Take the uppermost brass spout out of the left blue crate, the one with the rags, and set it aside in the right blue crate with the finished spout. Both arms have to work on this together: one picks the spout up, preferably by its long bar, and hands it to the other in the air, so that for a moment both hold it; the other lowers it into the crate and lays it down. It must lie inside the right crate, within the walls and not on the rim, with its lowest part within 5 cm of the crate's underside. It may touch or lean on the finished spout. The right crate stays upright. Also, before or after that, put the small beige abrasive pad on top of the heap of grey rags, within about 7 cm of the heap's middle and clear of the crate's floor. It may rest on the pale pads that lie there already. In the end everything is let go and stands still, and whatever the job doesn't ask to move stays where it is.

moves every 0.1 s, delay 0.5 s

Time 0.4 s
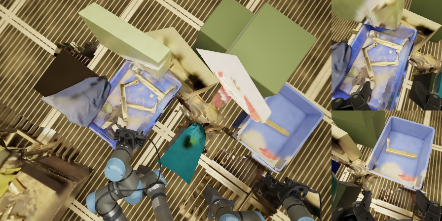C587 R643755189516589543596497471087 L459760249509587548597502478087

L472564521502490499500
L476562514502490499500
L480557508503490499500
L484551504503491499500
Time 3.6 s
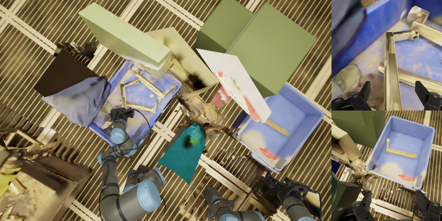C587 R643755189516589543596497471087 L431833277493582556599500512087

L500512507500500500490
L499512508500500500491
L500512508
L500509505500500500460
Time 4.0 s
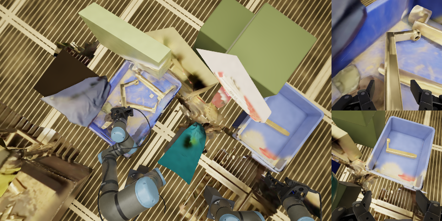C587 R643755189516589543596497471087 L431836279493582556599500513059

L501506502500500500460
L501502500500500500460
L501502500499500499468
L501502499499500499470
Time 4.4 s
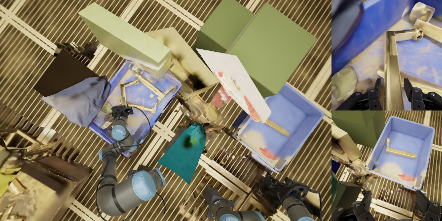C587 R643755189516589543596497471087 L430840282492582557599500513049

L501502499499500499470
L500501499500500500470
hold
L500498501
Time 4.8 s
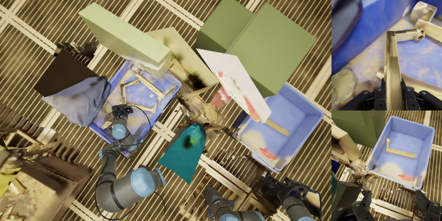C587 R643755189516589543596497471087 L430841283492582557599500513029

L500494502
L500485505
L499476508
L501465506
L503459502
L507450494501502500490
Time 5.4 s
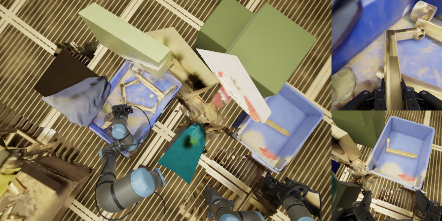C587 R643755189516589543596497471087 L430841283493583556599500513029

L509446490501503500490
L512443485501507501490
L513443484501509501490
L514444482501511501490
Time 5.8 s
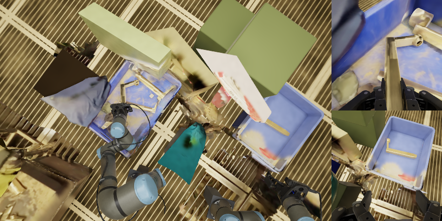C587 R643755189516589543596497471087 L431831284493583556599500513029

L515444482501511500490
L514446482501511500490
L514448483501511500490
L510459487502509501490
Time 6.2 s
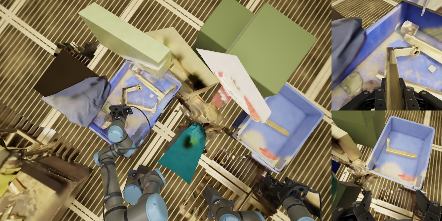C587 R643755189516589543596497471087 L435813278497583556600500506029

L507469491502506501490
L502485496
L501491500
L500497501
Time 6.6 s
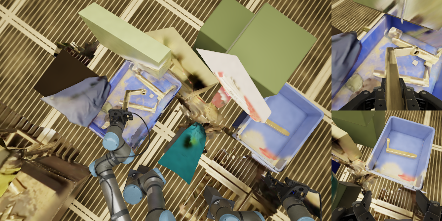C587 R643755189516589543596497471087 L441795271505583556600499492029

L500497502
L500497501
L500497501
L500497501
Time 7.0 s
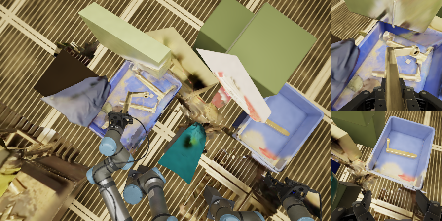C587 R643755189516589543596497471087 L442788269508582556599500487029

L500497501
L500498501
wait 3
L506500500500502500490
L525499501500507500490
L553498500500515499490
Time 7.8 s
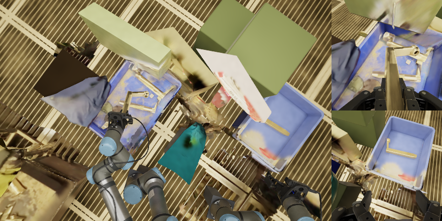C587 R643755189516589543596497471087 L443787269507582557599500487029

L581496496501522499490
L601495488502528499490
L617494476502533499490
L628496461501537498490
L631494445502539498490
L627492431503540497490
L618492419502540497490
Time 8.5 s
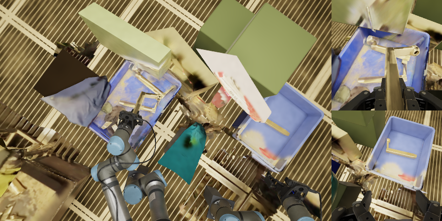C587 R643755189516589543596497471087 L468785268522581555593500463029

L606494410501538497490
L589494407501535497490
L571493411502531497490
L553495421501527497490
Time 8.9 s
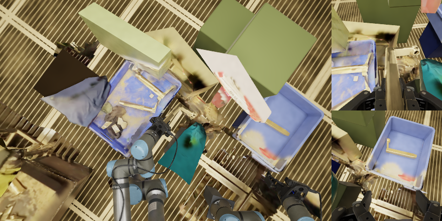C587 R643755189516589543596497471087 L515782251547579540565500424029

L537497437501520498490
L521499460500512499490
L508501482500505500490
L501501496
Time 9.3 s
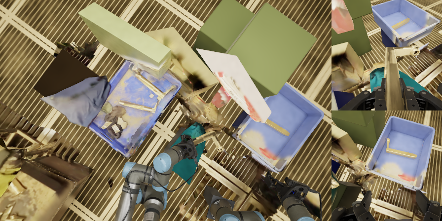C587 R643755189516589543596497471087 L550780218563576516524500403029

hold
hold
hold
R499500501
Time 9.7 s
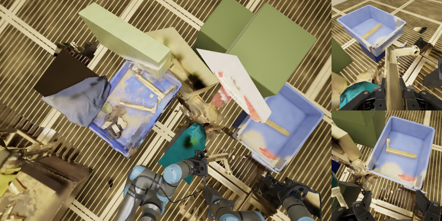C587 R643755189516589543596497471087 L560778201567574504506500400029

R495501503500502502500
R490503506500504505500
R484505508499507508500
R479506511498509510500
R474507513498511512500
R470509514497512513500
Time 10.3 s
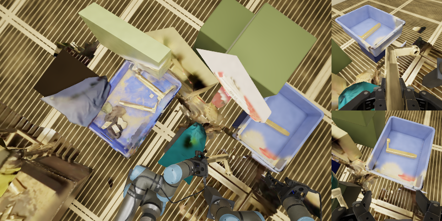C587 R642755189516589543595498470087 L560778201567574504506500400029

R466509514496514515500
R462510515495516516500
R459510514494517516500
R457511513492518516500
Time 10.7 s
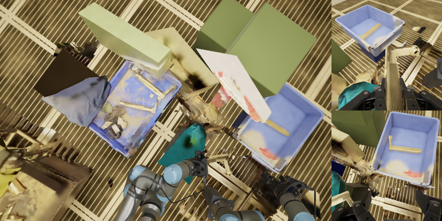C587 R635757193509591540591508460087 L560778201567574504506500400029

R455510512491519516500
R454511510490520515500
R453510508489520514500
R453510507487520513500
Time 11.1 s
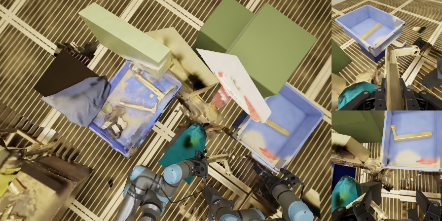C587 R622761198498594534579522442087 L560779201567575504506500400029

R454509505487520513500
R455509503487520511500
R458508501487519510500
R460507501487517508500
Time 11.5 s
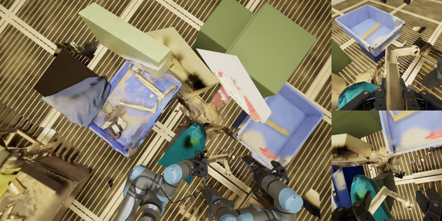C587 R605765202487596524557527422087 L560779201567575504506500400029

R464506500487515507500
R468505499488514505500
R473505498490512504500
R478504498492510503500
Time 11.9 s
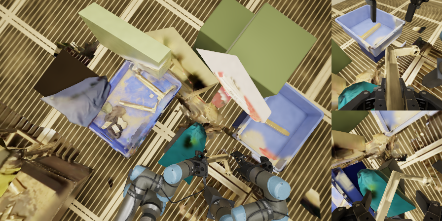C587 R589769203477597512531519407087 L560779201567575504506500400029

R483503499494507503500
R490501500496504502500
R495500500
hold
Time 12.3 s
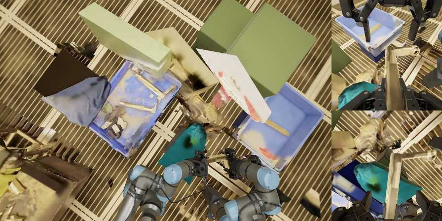C587 R577771202471596502512506401087 L560779201567575504506500400029

hold
hold
hold
L502496500500500499490
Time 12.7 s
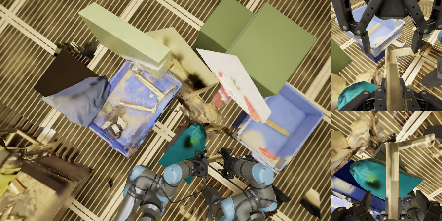C587 R572771202469595498506500400087 L560779201567575504506500400029

L503492500500500498490
L506483501500500496490
L508475501500500494490
L510471501501500493490
L509472501501500493490
L507478502501500495490
L505483501500500496490
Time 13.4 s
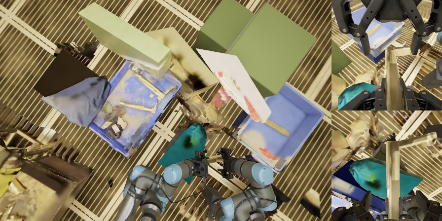C587 R572771202469595498506500400087 L561777201568573504506500400029

L503491500
L502495500
L501498501
L501498501
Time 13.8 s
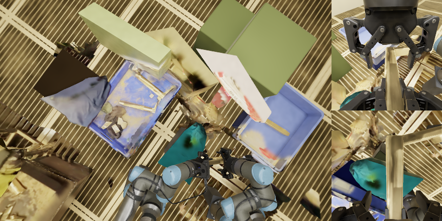C587 R572771202469595498506500400087 L564767201574567504505500400029

hold
hold
hold
hold
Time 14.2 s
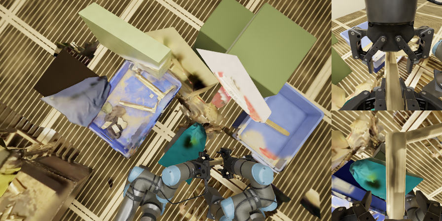C587 R572771202469595498506500400087 L565765201575566504505500400029

R500500500500500500460
R500500500500500500460
R500500500500500500460
R500500500500500500460
R500500500500500500460
R500500500500500500460
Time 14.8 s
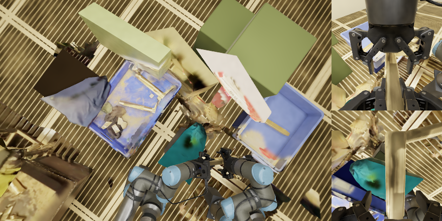C587 R572771202469595498506500400087 L565765202575566504505500400029

R500500500500500500464
R501499501500500500471
R501499501500500500471
R500499501500500500471
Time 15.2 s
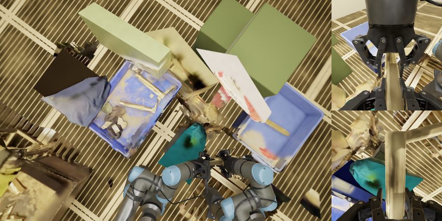C587 R572771202469595498506500400037 L565765202575566504505500400029

R500500501
hold
L500500499500500500519
L500500499500500500519
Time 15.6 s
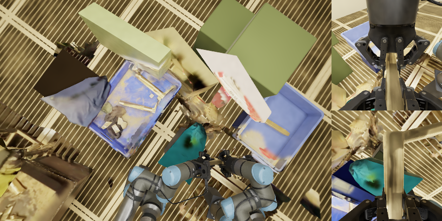C587 R572771202469595498506499400029 L565765202575566504506500400029

L500500499500500500519
L499501499500500500513
hold
hold
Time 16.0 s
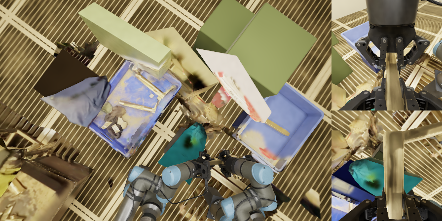C587 R572771202469595497506499400029 L565765202575566504506500400029

L494497500
L488491500
L475478499
L466468499
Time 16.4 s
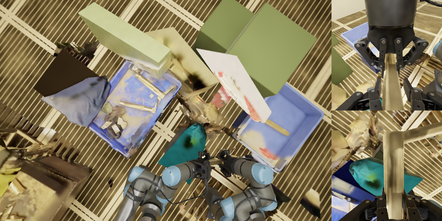C587 R572771202469595498506500400029 L565764201575566505506500400048

L459462498
L460463498
L469472499
L478480500
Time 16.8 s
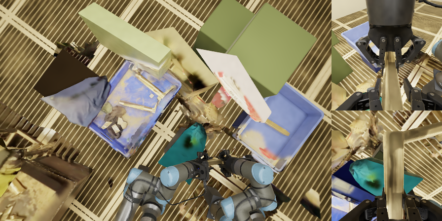C587 R572771202469595498506500400029 L561762201575566504506500400048

L490491500
L496495500
hold
hold
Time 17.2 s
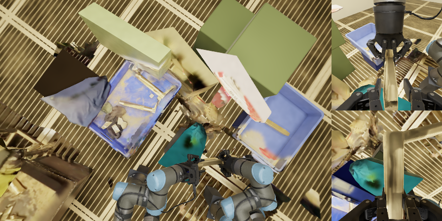C587 R572771202469595498506500400029 L547749200575566504506500400048

R506502506500502499490
R522508521500507497490
R547518542500514494490
R575528560500520492490
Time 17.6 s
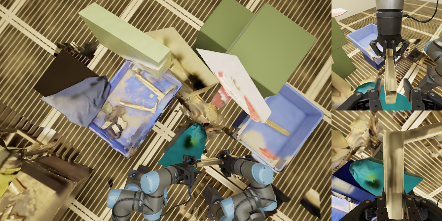C587 R572771202469595498506500400029 L544747200575566504506500400048

R602537567499525490490
R626545563497528489490
R643552551496529488490
R595535528497518493490
R596536517497518493490
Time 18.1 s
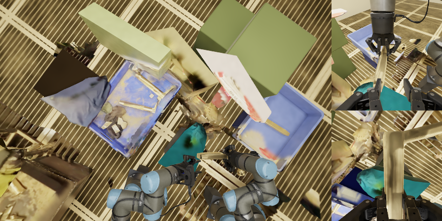C587 R586777214475597502491500400029 L544747200575566504506500400048

R604539508496519494490
R594535505497517494490
R577530496497513495490
R566526493497511496490
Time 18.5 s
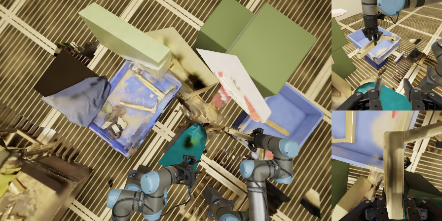C587 R633794234490599504459500409029 L544747200575566504506500400048

R569528491497512496490
R529512496499505499490
R507503500
hold
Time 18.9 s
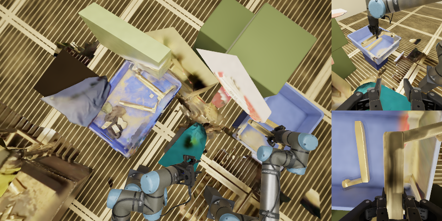C587 R661804236496600503443500418029 L544747200575566504506500400048

hold
hold
hold
R501512502
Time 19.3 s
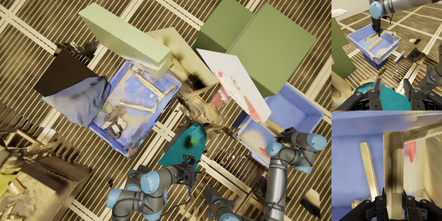C587 R678811233500600500435500424029 L544747200575566504506500400048

R502542505
R502577505
R500598500
R498593495
R498566493
R498532495
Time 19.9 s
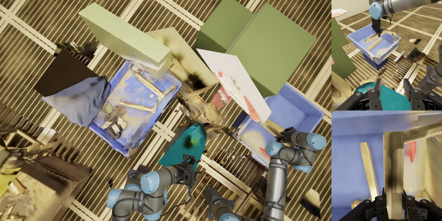C587 R678816235500600500435500424029 L544747200575566504506500400048

R499508498
hold
hold
hold
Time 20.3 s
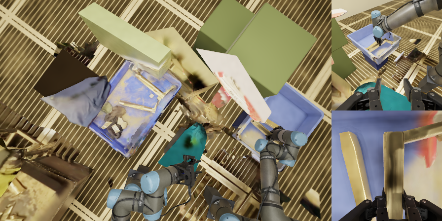C587 R678848234500600500435500424029 L544747200575566504506500400048

R500501500
R500502500
R500503500
R500504500
R500504499
R500504499
R500503500
R500503500
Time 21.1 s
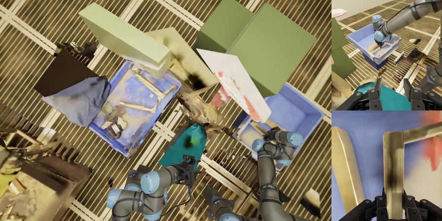C587 R678850234500600500435500424029 L544747200575566504506500400048

R500503500
R500503500
R500504500
R500504499
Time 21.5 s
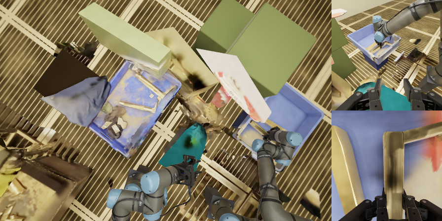C587 R678851234500600500435500424029 L544747200575566504506500400048

R500504499
R500504499
R500504499
R500505499
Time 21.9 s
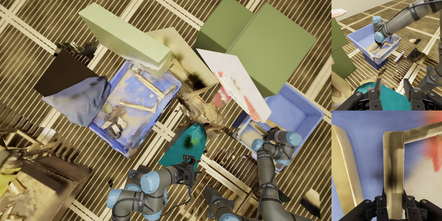C587 R678852234500600500435500424029 L544747200575566504506500400048

R499505499
R499505499
R500500500
hold
